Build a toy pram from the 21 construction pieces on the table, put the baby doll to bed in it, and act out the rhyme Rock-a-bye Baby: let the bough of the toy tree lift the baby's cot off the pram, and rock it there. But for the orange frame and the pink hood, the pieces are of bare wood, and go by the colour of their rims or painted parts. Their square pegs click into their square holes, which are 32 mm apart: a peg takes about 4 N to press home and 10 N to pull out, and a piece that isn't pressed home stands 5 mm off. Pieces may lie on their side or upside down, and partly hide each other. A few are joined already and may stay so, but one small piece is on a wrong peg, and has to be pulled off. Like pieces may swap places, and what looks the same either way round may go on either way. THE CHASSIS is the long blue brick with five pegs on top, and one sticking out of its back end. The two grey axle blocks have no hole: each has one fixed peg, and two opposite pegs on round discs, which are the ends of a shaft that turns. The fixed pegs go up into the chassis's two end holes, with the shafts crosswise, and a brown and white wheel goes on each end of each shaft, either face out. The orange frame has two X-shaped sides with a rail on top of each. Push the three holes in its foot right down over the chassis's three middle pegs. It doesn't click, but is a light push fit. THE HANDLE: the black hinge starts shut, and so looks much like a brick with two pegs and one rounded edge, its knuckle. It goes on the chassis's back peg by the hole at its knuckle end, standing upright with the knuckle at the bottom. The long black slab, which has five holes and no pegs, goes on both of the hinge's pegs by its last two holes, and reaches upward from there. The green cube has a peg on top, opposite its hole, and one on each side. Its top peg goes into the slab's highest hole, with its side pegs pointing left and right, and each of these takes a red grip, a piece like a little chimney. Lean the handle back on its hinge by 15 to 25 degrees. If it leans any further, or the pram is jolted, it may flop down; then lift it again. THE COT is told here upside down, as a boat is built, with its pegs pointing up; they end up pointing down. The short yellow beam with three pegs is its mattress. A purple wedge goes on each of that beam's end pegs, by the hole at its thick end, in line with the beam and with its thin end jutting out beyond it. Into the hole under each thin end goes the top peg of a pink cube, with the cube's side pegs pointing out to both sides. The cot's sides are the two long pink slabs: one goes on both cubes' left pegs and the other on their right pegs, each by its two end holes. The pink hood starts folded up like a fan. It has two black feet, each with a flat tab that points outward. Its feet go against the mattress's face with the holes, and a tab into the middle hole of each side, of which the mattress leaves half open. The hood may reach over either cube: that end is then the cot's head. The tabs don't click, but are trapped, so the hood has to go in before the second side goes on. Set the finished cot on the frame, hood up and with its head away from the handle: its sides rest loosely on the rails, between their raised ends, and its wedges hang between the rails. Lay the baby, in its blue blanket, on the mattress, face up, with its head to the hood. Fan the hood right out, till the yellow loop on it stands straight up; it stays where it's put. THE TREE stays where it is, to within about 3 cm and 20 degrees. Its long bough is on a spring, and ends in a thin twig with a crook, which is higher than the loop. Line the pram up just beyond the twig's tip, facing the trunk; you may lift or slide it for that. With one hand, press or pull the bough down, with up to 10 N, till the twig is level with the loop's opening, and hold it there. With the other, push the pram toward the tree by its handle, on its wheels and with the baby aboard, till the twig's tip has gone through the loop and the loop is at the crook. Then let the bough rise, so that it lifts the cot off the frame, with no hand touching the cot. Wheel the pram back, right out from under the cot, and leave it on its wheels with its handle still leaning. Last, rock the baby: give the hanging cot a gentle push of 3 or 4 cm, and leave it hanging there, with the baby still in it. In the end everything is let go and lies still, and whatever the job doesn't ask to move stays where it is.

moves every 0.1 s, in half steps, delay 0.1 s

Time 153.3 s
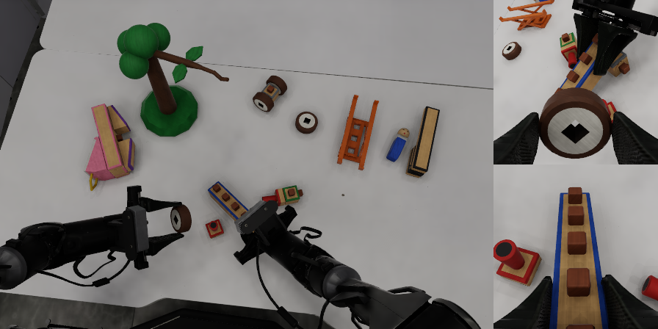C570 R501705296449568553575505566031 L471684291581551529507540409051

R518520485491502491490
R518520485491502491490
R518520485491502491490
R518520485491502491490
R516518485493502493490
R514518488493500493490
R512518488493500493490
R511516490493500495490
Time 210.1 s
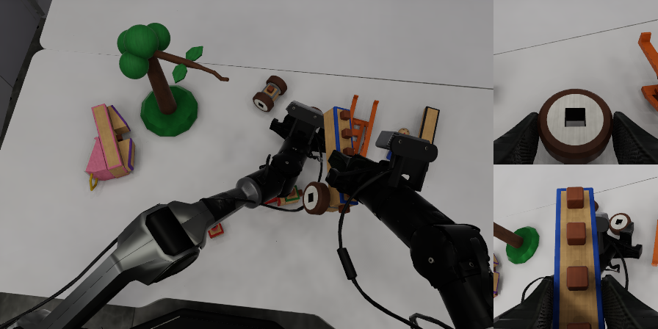C570 R540647307469561573589546500031 L540707354537550578590500457051

hold
hold
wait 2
L487486496496508501490
L474472492494516503490
L455466473484526501490
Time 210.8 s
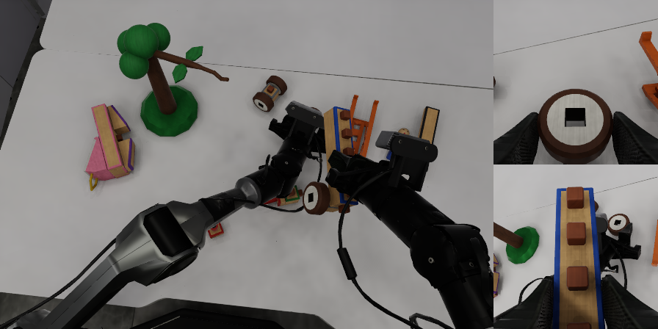C570 R540647307469561573589546500031 L538706353537552577590501457051

L447462458477536496490
R512512486491506509490 L432466428470544493490
R522522472483512521490 L422470405468548491490
R530532457475518532490 L422476383465548485490
R530534447472520539490 L430478367463550482490
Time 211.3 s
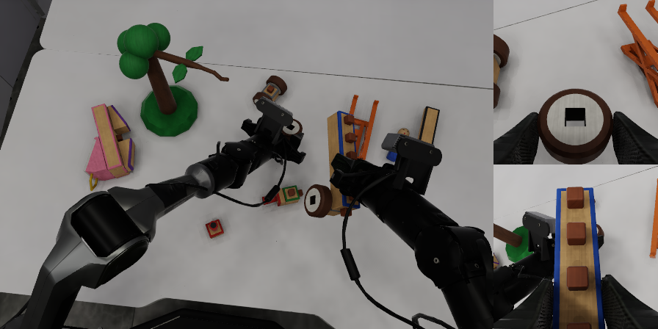C570 R542649305468563571586551494031 L524699341554563556577488438051

R520532446469520547490 L445476359461554472490
R508530450468520554490 L455470355458554464490
R484526474465516562490 L468462365459552458490
R463522496462510567490 L478454376460552456490
R435528535460500569490 L484446397467546457490
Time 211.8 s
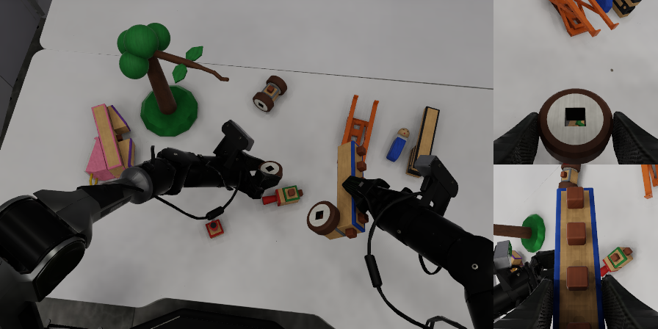C570 R545656297456565562562572468031 L514693315579559516548456424051

R415532564460492569490 L482442414471542460490
R406538584464488565490 L484446450481528471490
R403544588467486560490 L484448478487520480490
R405550576472486553490 L489466492492510489490
R409550565475486547490 L495478497495506495490
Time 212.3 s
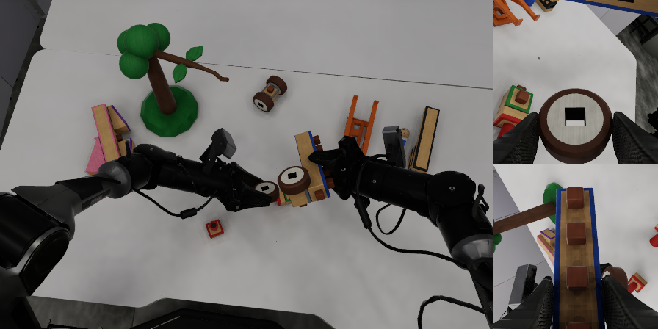C570 R530666313429555544530580447031 L511684303591541491521438425051

R421546549480488540490 L500486498
R429540540483490535490 L500490498
R438534530487492530490 L500490498
R443530525488492528490 L500490498
R459512513493494521490 L500492500
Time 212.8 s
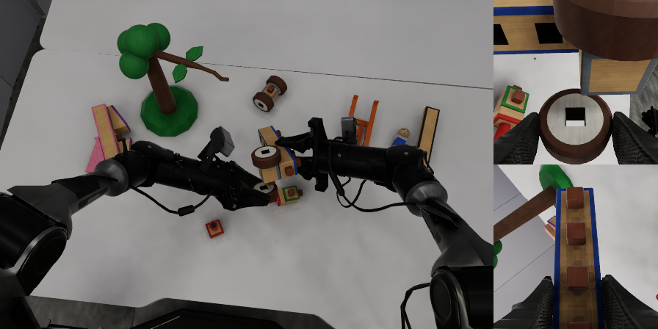C570 R517680324417545534515575436031 L510683303591540489519437425051

R476496502498494514490 L500494500
R485484494502496510490
R489480494504494510490
R489480494503494508490
R489482494501494508490
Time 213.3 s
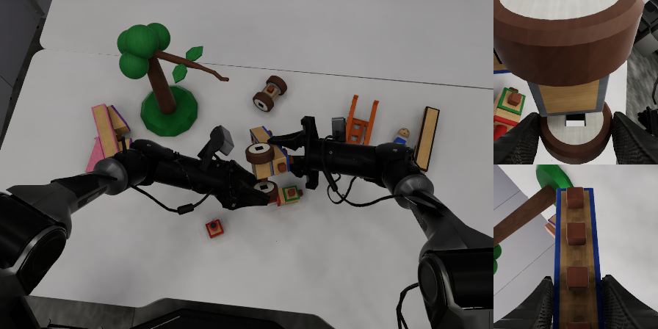C570 R514682325415542532512574434031 L510682303591539488518436425051

R491486495501496506490
R495490495
R497494496
hold
hold
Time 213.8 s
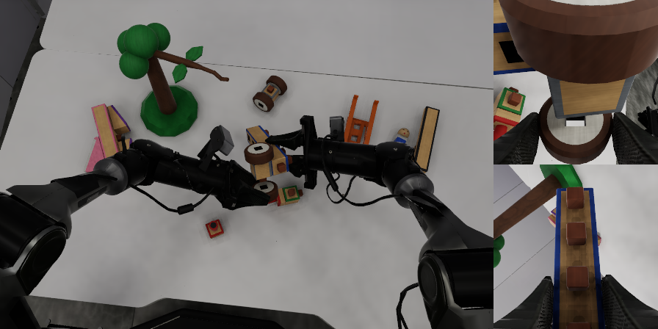C570 R513680325413539530511575435031 L510682303591539488518436425051

hold
L500494502501508494490
L499486504500516486490
L497482505501522482490
L495488505499526482490
L496494503500518488490
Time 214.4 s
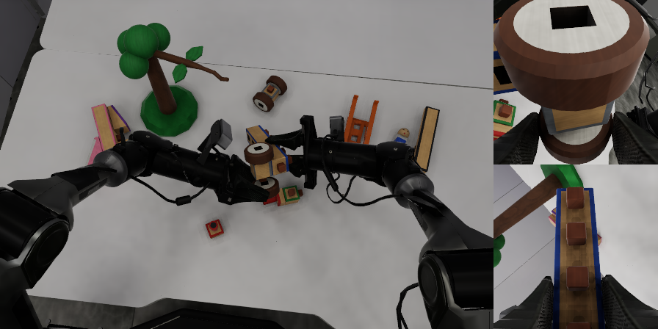C570 R513680325413539530511575435031 L510677304593532481507435424051

L496500503499510494490
L500504500
R500504500 L500506500
R500504500 L500508500
R500504500 L500508500
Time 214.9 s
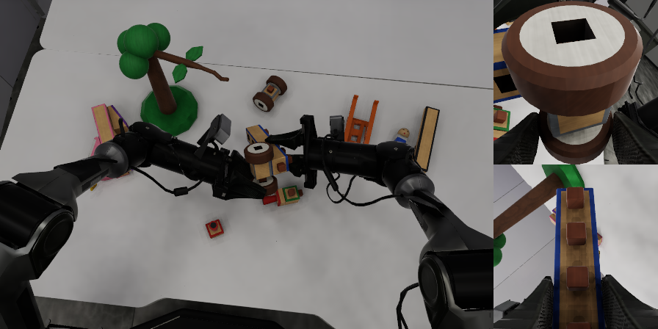C570 R513680325413539531511575435031 L510676304593529476500435424051

R500504500 L500508500
R500504500 L500508500
R500504500 L500506500
L500506502
L502504502
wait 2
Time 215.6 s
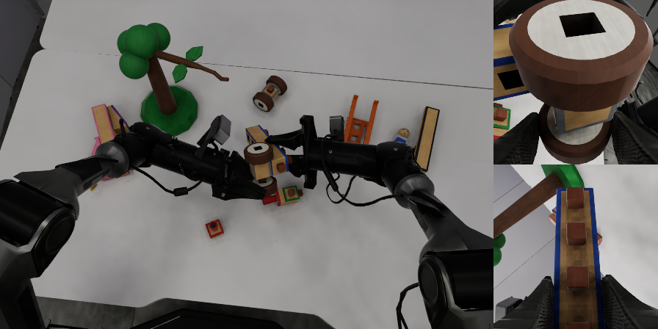C570 R513680325413539530511575435031 L510677304593529475500435424051

hold
hold
hold
hold
hold
L500498500
L500496500502500500490
L500496498
L500496498
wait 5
L500494500
L498492502
L499492504
L499490506
R500504498 L498486511
R499508496 L498482514502498498490
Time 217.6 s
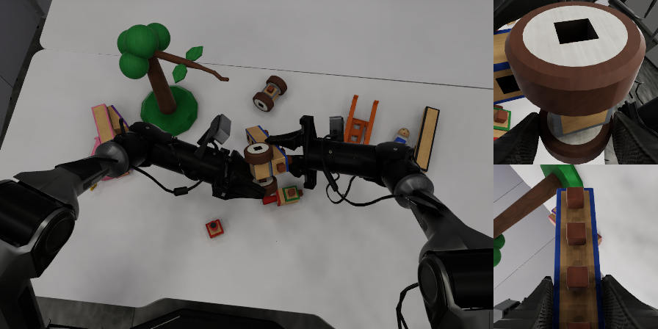C570 R513680325413539530511575435031 L510677305593529476500436424051

R499512494500498498490 L497478517
R500518490499496496490 L497476517503496495490
R500522486499494494490 L497472519503496495490
R499526484499494494490 L497468521505496495490
R499528484499494494490 L498466525505494493490
R497532482499492492490 L496460527505494493490
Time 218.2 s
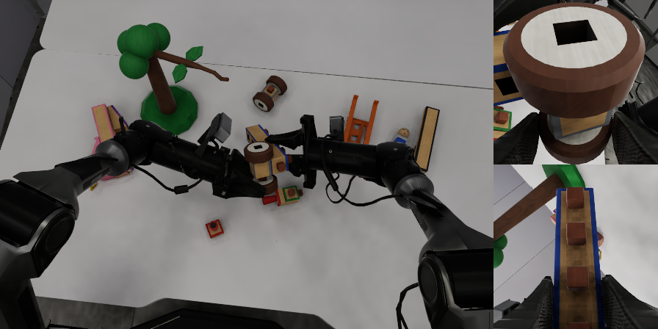C570 R513680325413538531510575435031 L510676305592529475500436423051

R498536478499492492490 L497456531505492491490
R498540478498490490490 L495452533507492491490
R498544474498490490490 L496450535507490491490
R498548472496488488490 L496446539508490489490
R497552470498488488490 L495442543508490489490
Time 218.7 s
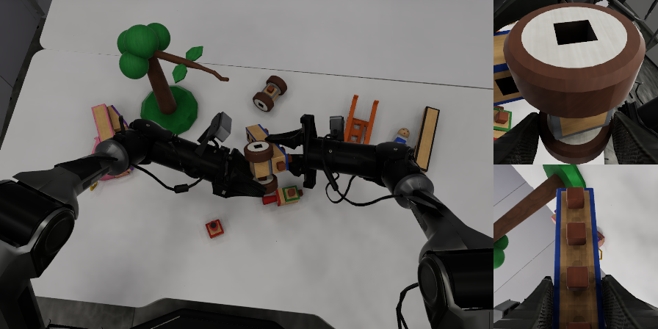C570 R513680325413538531509575434031 L510676305592529475500435424051

R497554468498486488490 L495440543508488489490
R497558466498484486490 L495436545510488486490
R496564462497484484490 L494434550510486484490
R496568460497482484490 L494430552512486484490
R495572458497482482490 L495424556512484484490
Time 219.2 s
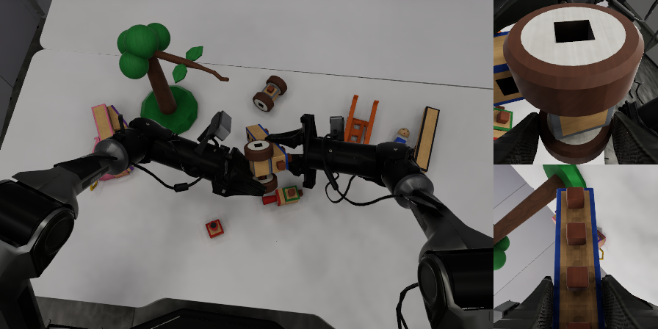C570 R513680325413538532508574434031 L510676306592530475500435424051

R500500500500500500490 L500500500500500500490
R500500500
R499508496 L501492506
R499508494 L499490508
R499508494 L498490511
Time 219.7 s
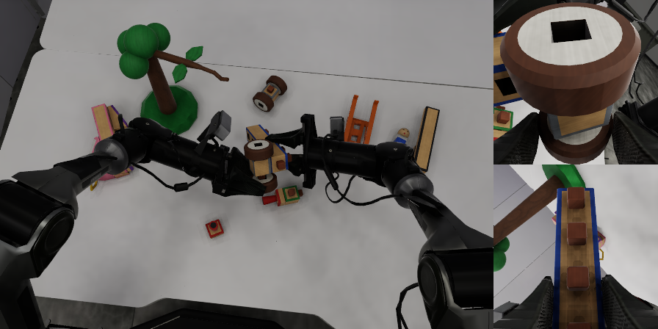C570 R513680325413538532508574433031 L510676306592530475500435424051

R503510493501496496490 L499494504
R505512493503494495490 L502498500
R507512493505494493490 L503502493
R507512493505494493490 L501502496
R507512495505494495490 L501504494
R505508495503496495490 L501504494502498498490
R503508495 L501502494
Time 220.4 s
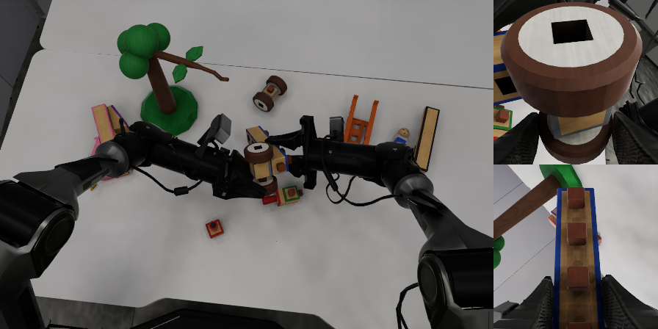C570 R513681325413539530511575434031 L510677305593529476501436423051

R503506495 L501500496
R504506497
R504504497
R504504497
R502504498
